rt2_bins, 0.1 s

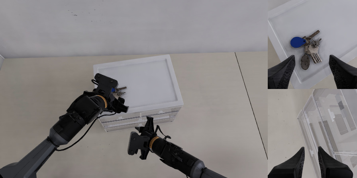R 227 -45 157, 49 47 -73, 87 -19 46, 26. L 329 46 283, 49 -20 -85, -39 -92 -1, 67. Camera 55 -40 940, 43 1 -90, -2 -100 -2

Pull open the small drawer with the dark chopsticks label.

0 128 129 129 145 140 111 201 128 128 128 128 128 128 79
